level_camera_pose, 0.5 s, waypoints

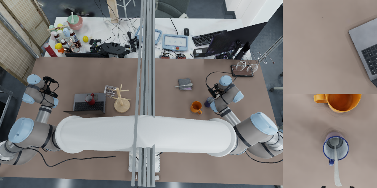R 640 1418 645, 23 97 11, -44 0 90, 42. L -778 1397 626, -6 100 5, 93 7 -35, 88. Camera 1634, -1 91 42, 100 1 0
R660855411523597511456500590042 L305849406494600505593507465088

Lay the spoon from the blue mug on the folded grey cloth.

R665875414522597514452499587042
